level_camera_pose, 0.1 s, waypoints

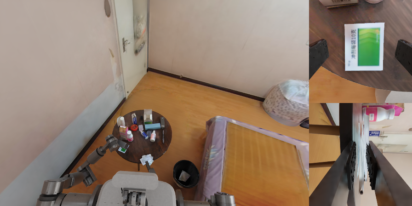R -22 1272 505, -40 7 91, -2 -100 6, 12. L -246 1231 646, 13 94 32, 92 1 -39, 83. Camera 1858, 2 72 69, 100 -3 0
R494818376460507591498400506012 L439808411513594532592501461083

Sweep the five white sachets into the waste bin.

R494816376460507591498400507007 L439808411513594531592500461083
